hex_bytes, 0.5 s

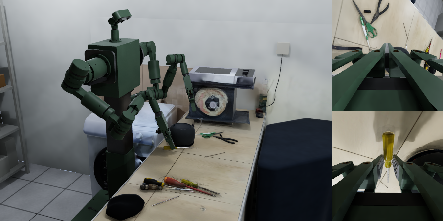R 37 871 1780, 37 93 1, -2 0 100, 21. L 178 731 2023, 22 87 -45, -5 -45 -89, 0. Camera 920, 0 34 94, 100 0 0

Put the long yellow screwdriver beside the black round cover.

82A7FB87C800800800E6B800800800800800800FFF
